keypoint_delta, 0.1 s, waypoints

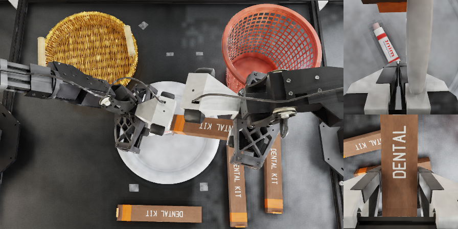R 134 589 141, -1 100 2, 24 -1 97, 35. L -33 767 183, 43 89 -12, -26 -1 -97, 0. Camera 803, 1 96 28, 100 -1 0

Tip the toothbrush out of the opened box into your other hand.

R502499501506499534489501467 L500499499500501502500501502
